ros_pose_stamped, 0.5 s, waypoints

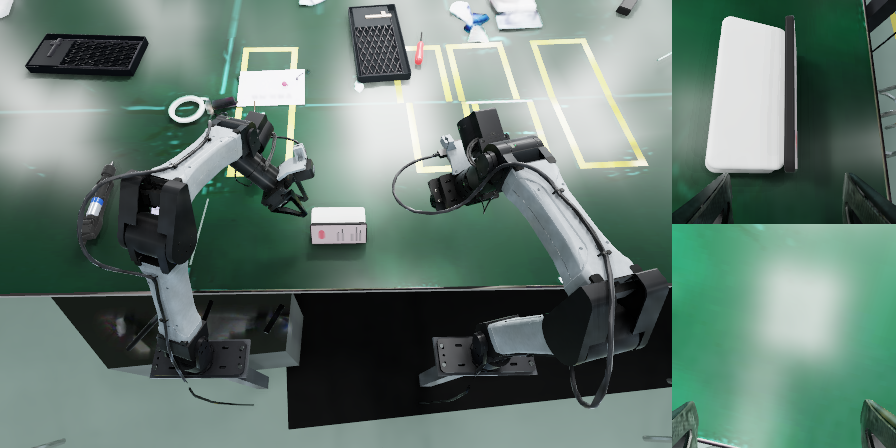R 298 -241 175, 31 9 -95, 27 -96 0, 80. L 322 85 116, -24 -66 -71, -94 -2 34, 53. Camera -113 -7 848, 46 2 -89, -1 -100 -2
right_pose: {position: {x: 0.2976, y: -0.2405, z: 0.1753}, orientation: {x: -0.978, y: -0.132, z: -0.162, w: 0.024}}
right_gripper: {position: 0.0804}
left_pose: {position: {x: 0.3217, y: 0.0855, z: 0.1158}, orientation: {x: 0.701, y: -0.604, z: 0.134, w: 0.355}}
left_gripper: {position: 0.0535}

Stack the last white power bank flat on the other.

right_pose: {position: {x: 0.2974, y: -0.2406, z: 0.1753}, orientation: {x: -0.978, y: -0.132, z: -0.162, w: 0.024}}
right_gripper: {position: 0.0809}
left_pose: {position: {x: 0.3258, y: 0.1116, z: 0.1638}, orientation: {x: 0.683, y: -0.632, z: 0.171, w: 0.324}}
left_gripper: {position: 0.0600}
